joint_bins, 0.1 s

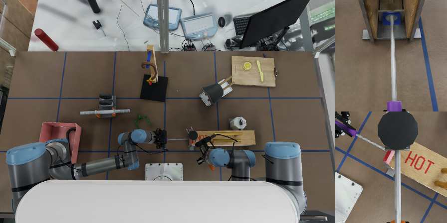R joints 5 -76 155 -124 92 58, 161 -241 292, 4 2 -100, 47 -88 0, 20. L joints -17 -121 -96 -128 -104 5, 281 -4 68, 1 -48 -88, -100 0 -1, 20. Camera 146 -32 1460, 23 0 -97, -1 -100 0

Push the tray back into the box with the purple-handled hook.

127 124 126 135 127 128 0 128 131 127 126 129 126 0
